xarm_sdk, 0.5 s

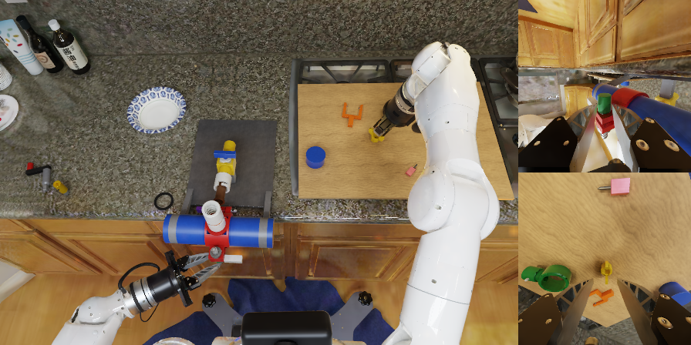R 623 -282 119, 20 17 -97, -68 73 -1, 37. L 285 176 48, 43 -90 -1, 90 43 -2, 24. Camera -12 0 1031, 49 6 -87, 0 -100 -7
right.set_servo_cartesian([622.7, -282.0, 119.3, -179.3, 15.1, -136.8])
right.set_gripper_position(370)
left.set_servo_cartesian([284.7, 175.7, 48.2, -116.9, 89.0, 178.6])
left.set_gripper_position(240)

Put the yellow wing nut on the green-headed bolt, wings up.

right.set_servo_cartesian([626.8, -277.7, 86.3, -180.2, 14.9, -137.5])
right.set_gripper_position(366)
left.set_servo_cartesian([284.7, 175.9, 48.1, -119.6, 89.1, 175.9])
left.set_gripper_position(0)
